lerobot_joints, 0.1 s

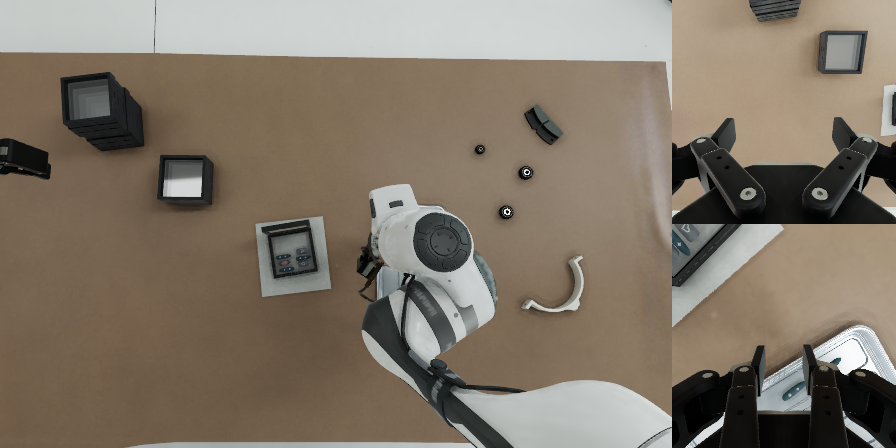R joints 17 14 13 -123 0 147 -27, 517 -85 54, 11 14 -98, 84 -54 1, 33. L joints 1 0 -3 -97 -1 101 1, 581 421 315, 3 -1 -100, 0 -100 1, 88. Camera 427 7 886, 15 -3 -99, 0 -100 3
{"right_j1.pos": 17.2, "right_j2.pos": 14.0, "right_j3.pos": 12.9, "right_j4.pos": -122.9, "right_j5.pos": 0.1, "right_j6.pos": 147.4, "right_j7.pos": -26.7, "right_grip.pos": 37, "left_j1.pos": 0.9, "left_j2.pos": 0.1, "left_j3.pos": -3.4, "left_j4.pos": -96.9, "left_j5.pos": -0.7, "left_j6.pos": 100.6, "left_j7.pos": 0.9, "left_grip.pos": 100}

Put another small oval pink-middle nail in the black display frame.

{"right_j1.pos": 10.9, "right_j2.pos": 10.0, "right_j3.pos": 15.9, "right_j4.pos": -126.8, "right_j5.pos": 7.6, "right_j6.pos": 145.0, "right_j7.pos": -50.0, "right_grip.pos": 37, "left_j1.pos": 0.9, "left_j2.pos": 0.1, "left_j3.pos": -3.4, "left_j4.pos": -96.9, "left_j5.pos": -0.7, "left_j6.pos": 100.6, "left_j7.pos": 0.9, "left_grip.pos": 100}
